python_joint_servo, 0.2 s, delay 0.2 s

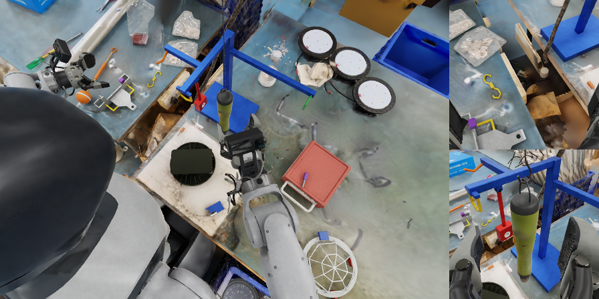R joints -105 7 122 -137 9 -2 2, 393 -103 497, 61 80 -1, 80 -61 0, 75. L joints 95 -74 -147 -117 15 -50 -72, 359 444 310, 89 -37 -27, -38 -92 2, 121. Camera 190 -218 992, 25 18 -95, 58 -81 0
right.servo_j([-1.841, 0.117, 2.128, -2.399, 0.160, -0.038, 0.036])
right.gripper.move(0.075)
left.servo_j([1.652, -1.283, -2.558, -2.044, 0.264, -0.875, -1.248])
left.gripper.move(0.121)

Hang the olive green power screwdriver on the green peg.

right.servo_j([-1.991, 0.359, 2.138, -2.346, 0.192, 0.028, -0.207])
